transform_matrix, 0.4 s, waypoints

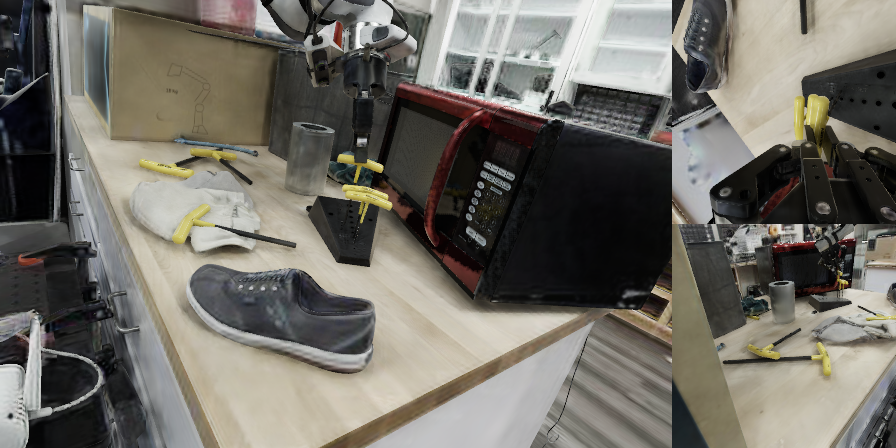R 596 -155 162, -20 -44 -88, 60 65 -46, 14. Camera 147 -654 305, 60 71 -38, 80 -58 18
matrix: -0.775 0.600 -0.199 0.596 0.617 0.653 -0.439 -0.155 -0.134 -0.463 -0.876 0.162; gripper: 0.014

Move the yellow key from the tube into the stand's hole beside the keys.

matrix: -0.776 0.607 -0.172 0.608 0.603 0.636 -0.482 -0.161 -0.183 -0.477 -0.859 0.158; gripper: 0.000
